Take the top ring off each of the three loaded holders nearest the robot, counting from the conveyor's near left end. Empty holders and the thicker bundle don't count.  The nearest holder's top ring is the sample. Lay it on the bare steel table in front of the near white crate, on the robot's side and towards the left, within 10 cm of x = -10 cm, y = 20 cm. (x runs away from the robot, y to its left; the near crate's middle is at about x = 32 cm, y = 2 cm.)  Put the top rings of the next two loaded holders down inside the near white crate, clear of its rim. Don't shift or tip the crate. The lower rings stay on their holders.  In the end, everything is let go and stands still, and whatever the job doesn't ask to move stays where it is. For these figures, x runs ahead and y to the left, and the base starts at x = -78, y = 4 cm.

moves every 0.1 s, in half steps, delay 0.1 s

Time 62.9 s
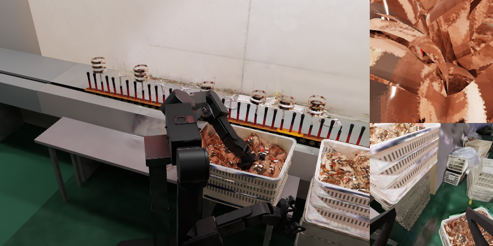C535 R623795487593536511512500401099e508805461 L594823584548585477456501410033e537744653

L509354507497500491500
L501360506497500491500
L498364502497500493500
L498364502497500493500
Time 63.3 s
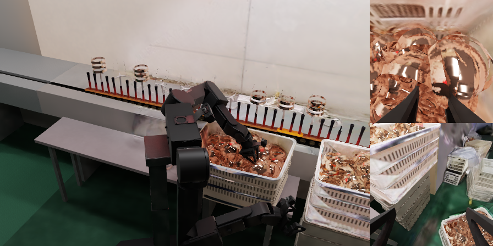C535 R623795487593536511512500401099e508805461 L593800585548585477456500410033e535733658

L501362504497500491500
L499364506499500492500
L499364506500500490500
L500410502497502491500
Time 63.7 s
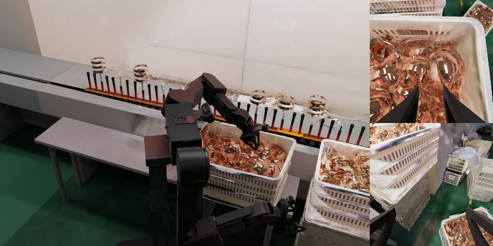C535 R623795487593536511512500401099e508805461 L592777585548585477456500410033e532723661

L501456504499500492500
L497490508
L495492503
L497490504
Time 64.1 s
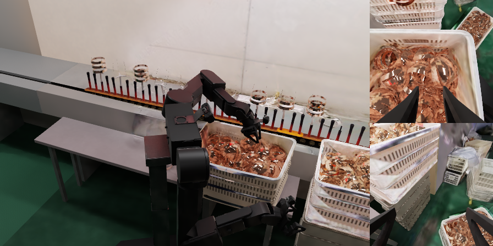C535 R623795487593536511512500401099e508805461 L593769585550583476456501410033e530719662

L497490504
L499494506
L499496504
L500496500
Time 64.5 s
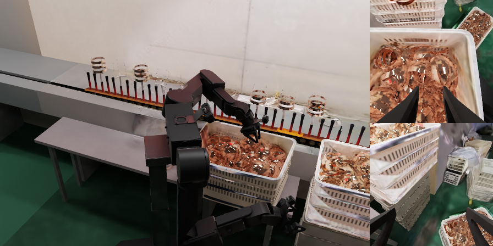C535 R623795487593536511512500401099e508805461 L592769586550583476456501410033e530719662

hold
hold
hold
hold
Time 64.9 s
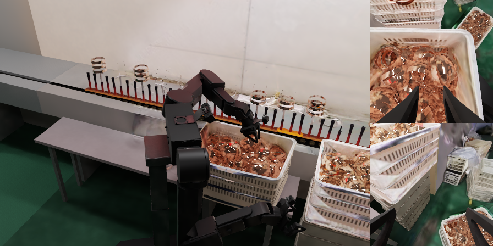C535 R623795487593536511512500401099e508805461 L592769586550583476456501410033e530719662

hold
hold
hold
hold
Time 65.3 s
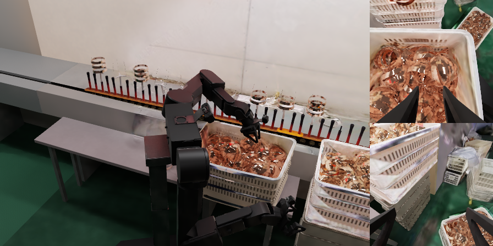C535 R623795487593536511512500401099e508805461 L592769586550583476456501410033e530719662

hold
hold
hold
hold
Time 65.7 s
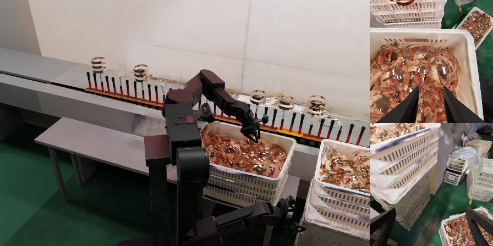C535 R623795487593536511512500401099e508805461 L592769586550583476456501410033e530719662

done
